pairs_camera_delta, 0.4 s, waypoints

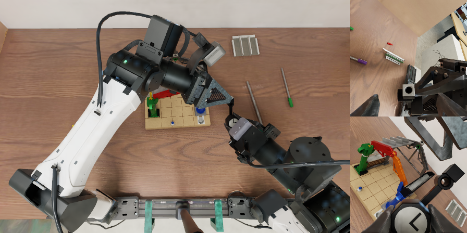R 141 13 508, -53 -60 59, 60 -76 -23, 30. L 107 -53 480, 91 27 31, 15 47 -87, 53. Camera 784, 0 -33 -94

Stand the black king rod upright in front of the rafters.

R: position x=+0 y=+0 z=+0 rotation rx=+0.0 ry=+0.1 rz=-0.1 grip=-30 | L: position x=+15 y=+6 z=+5 rotation rx=-1.0 ry=-0.6 rz=-0.3 grip=-1
